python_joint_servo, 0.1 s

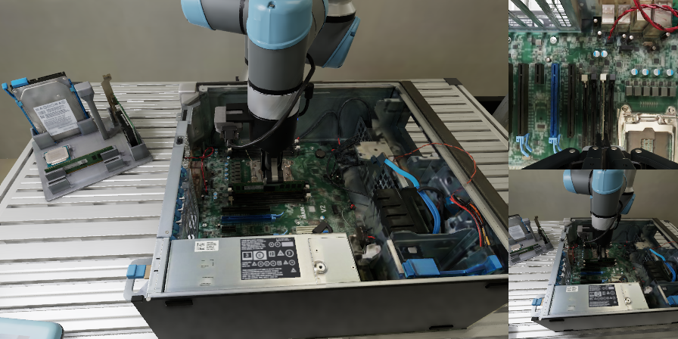R joints 65 -91 137 -138 -89 -115, 392 -32 48, 3 0 -100, -100 1 -3, 3. Camera 764 -92 485, -69 6 -72, 7 100 1
arm.servo_j([1.131, -1.592, 2.399, -2.405, -1.556, -2.013])
arm.gripper.move(0.003)

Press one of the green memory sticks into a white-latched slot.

arm.servo_j([1.131, -1.584, 2.403, -2.416, -1.556, -2.013])
arm.gripper.move(0.000)
